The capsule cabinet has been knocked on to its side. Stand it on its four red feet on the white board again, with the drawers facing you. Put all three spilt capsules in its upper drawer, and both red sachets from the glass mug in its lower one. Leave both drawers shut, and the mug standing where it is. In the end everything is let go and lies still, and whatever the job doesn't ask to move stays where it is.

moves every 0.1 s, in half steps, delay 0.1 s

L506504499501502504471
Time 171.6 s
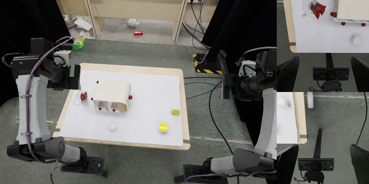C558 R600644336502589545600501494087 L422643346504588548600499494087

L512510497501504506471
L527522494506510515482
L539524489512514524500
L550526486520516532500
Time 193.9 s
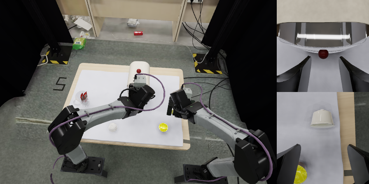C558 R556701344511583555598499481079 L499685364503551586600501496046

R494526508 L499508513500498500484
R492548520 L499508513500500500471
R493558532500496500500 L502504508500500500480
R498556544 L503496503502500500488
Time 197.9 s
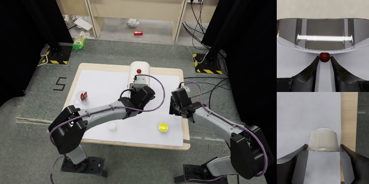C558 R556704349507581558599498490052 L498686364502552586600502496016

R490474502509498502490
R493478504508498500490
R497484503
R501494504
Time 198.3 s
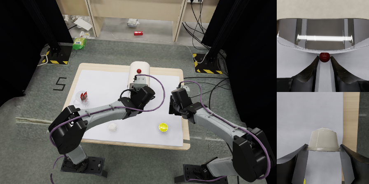C558 R555701349505579561600499492052 L498686364502552586600502496016

R503496503
R503496505
R503496503
R501498504
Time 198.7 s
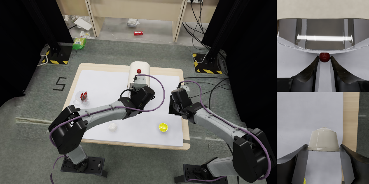C558 R555701349506579561600499492052 L498686364502552586600502496016

R501498504
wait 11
L501500496
L500502490
L499504478
L496508466
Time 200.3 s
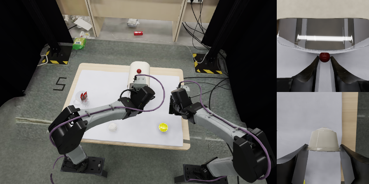C558 R555701349507579561600498492052 L498686364502552586600502496016

L497512451
L499514441
L497514433
L496514429
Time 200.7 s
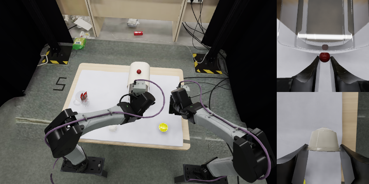C558 R555701350506578562600498492052 L498687357503550586600502496016

L495516427
L495516425
L495516425
L493514426
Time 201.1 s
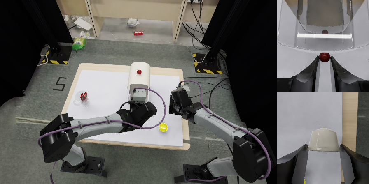C558 R555701350506578562600498492052 L498687346503549587600501496016

L491512432
L488512441495498503500
L486512456495496503500
L484514467495496505500
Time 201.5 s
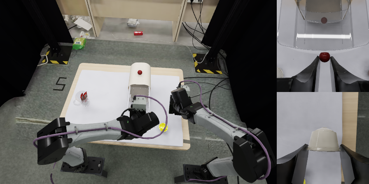C558 R555701350506578562600498492052 L499686337505549587600500495016

L485516479495496505500
L486516485497496507500
L485514489497498507500
L486514491497498507500
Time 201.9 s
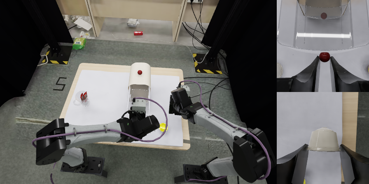C558 R555701350506578562600498492052 L499686335505550587600499496016

L486514493497498507524
L486514493497498507524
L486516493496498509517
L488518493496500511500
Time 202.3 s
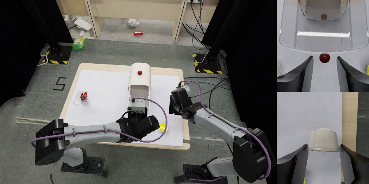C558 R555701350506578562600498492052 L499686335504549587600497497039

L488518494496500509500
L493514496496502509500
L495512489497502507500
L498510482
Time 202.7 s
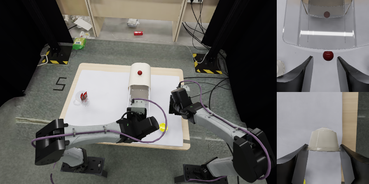C558 R555701350506578562600498492052 L497687334503550586600500497040

R488490493 L491512461497500503538
R478482487 L483512444494500501538
R464468476 L453522449490498502523
R458462462498500499490 L428526463486496501500
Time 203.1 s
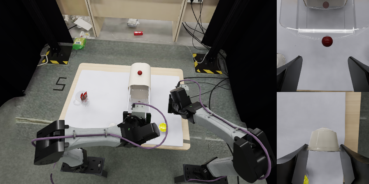C558 R552699350504577563600499494052 L497689327504552585600501494077

R461460454 L413526477482496500500
R478468458497506497490 L435520484483498498500
R479462455497508497490 L439526485479500497500
R477456452499508496490 L436532482477502497500
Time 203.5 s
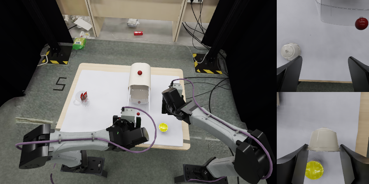C558 R543693347502577564600500497052 L485692323502556583600502496077

R463446447499506496490 L423538479473502500500
R475456454499508496490 L443530482478504501500
R481458453499510494490 L450528481478506501500
R482462451496510493490 L452532480476508503500
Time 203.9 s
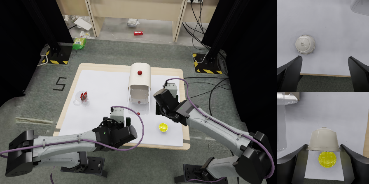C558 R533684342499575566600502499052 L473696321502563578600500498077

R471456447496508491490 L442534479476508503500
R482470457496508491490 L457526481480508503500
R491486461495508487490 L472520484484508502500
R499500461492510483490 L485514487486510501500
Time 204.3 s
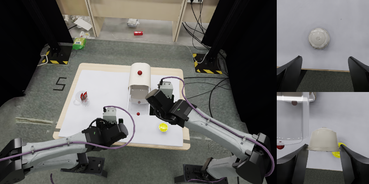C558 R524674337496573568600506500052 L464700319501569572600500498077

R496498464492508483490 L489514488488508501500
R497494470495508487490 L491510490490508500500
R504498474495508487490 L494510491490506500500
R511504477494508485490 L494508493490506500500
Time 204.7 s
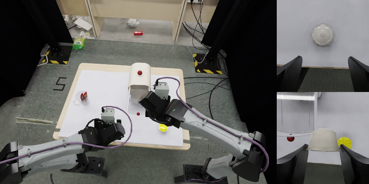C558 R520670334497574567600505500052 L462701318502571570600500497077

R510508479494506485490 L497506495492504500500
R512510481496506484490 L501506494494506499500
R512508481497506486490 L503506495494506499500
R510506483497506486490 L503504495494506499500
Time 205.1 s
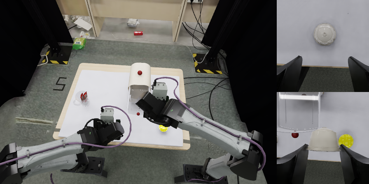C558 R518668332497574567600504499052 L461701318502572569600501497077

R509506484497506486490 L503504495494504499500
R513510487497506486490 L503502497
R518516488497506486490 L503500497
R522518491497506486490
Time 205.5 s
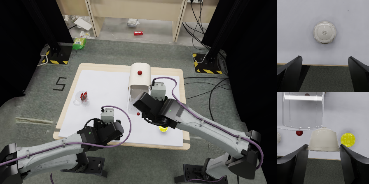C558 R516666331497574567600504499052 L461702317503574568600501495077

R521518491497504486490
R521518491497504486490
R521518491497504486490
R517516492497504488490 L502498501
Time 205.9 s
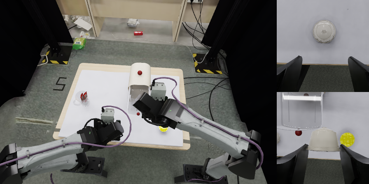C558 R516667331499574567600503498052 L461702317503574567600501494077

R513514493498502490490
R509510496499502494490 L502498501
R506506499 L502498501
R504504499 L500498502
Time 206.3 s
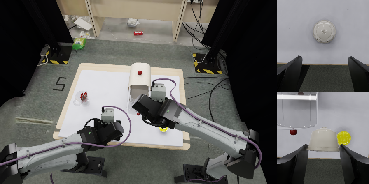C558 R518668330502574567600499497052 L461702317503574567600501494077

R502504500
R502504500
R502504500
R500504500
hold
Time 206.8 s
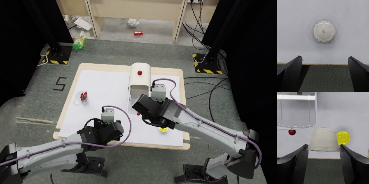C558 R518668330503574567600499497052 L461702317503574567600501494077

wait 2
R492500510
R484500518
R464500541
R446492560
R450484561
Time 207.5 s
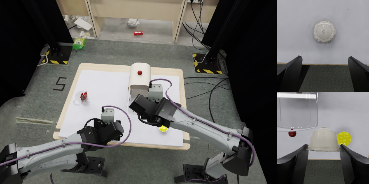C558 R516671332505575566600496497052 L461702317503574567600501495077

R451482563
R447482566501496506490
R437482574499496506490
R456490551497496503490
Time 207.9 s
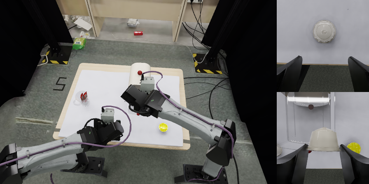C558 R507670342505574567600497495052 L461702317503574567600501495077

R462502548496494501490
R464510549496494501490
R460512557497494503490
R469536554497496503490 L500504508
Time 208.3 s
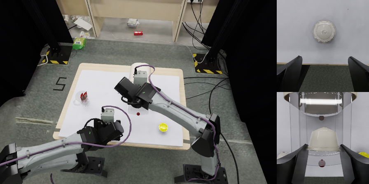C558 R500672351505574567600497496052 L461702317503574567600501495077

R479554544497496503490 L500508516
R483548535499496504490 L502510516
R481554543499494506490 L508522527
R482558554500494508490 L514534536501504496500
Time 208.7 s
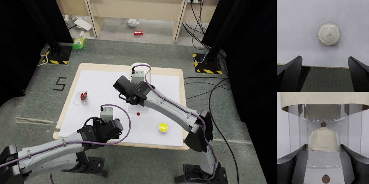C558 R499679356507575565600494495052 L459703319499574567600503498077

R484548563502496510490 L513544540501506496500
R484536565502496510490 L516550535501508496500
R482518554502494510490 L520548532501510494500
R479504542502494510490 L524544531502510491500
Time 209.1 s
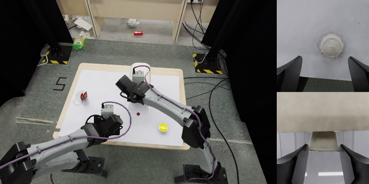C558 R500688362508576565600494495052 L458708325497574567600505500077

R476492530502494510490 L522536526502510491500
R475484526505494511490 L521528518502510491500
R480484521505494511490 L519520510502510491500
R482486519505496511490 L515516503503508493500
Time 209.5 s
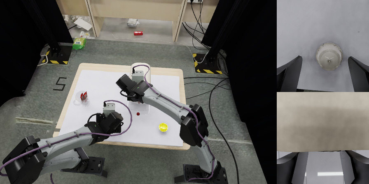C558 R499690364508576564600493496052 L460711329498574567600503499077

R482486519505496511514 L511518495501508496500
R482486519503496512511 L507518494499508496500
R483486516502496510509 L506518492497508497500
R484488512502498508500 L506518492497506497500
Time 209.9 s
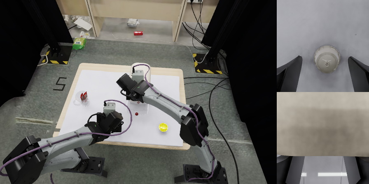C558 R499689366506576565600495497063 L460711330500573568600502498077

R489494507 L507514494
R496502501 L506508499
R500508498 L504502499500502498460
R500508498 L502500500500502500460
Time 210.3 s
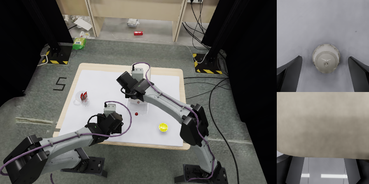C558 R497687367503575566600498497063 L461713329502574567600501496070

R500508498 L500500500500500500468
R500506498 L500500500500500500489
R501506498 L498500500500500500489
R501506498 L498500499500500500490
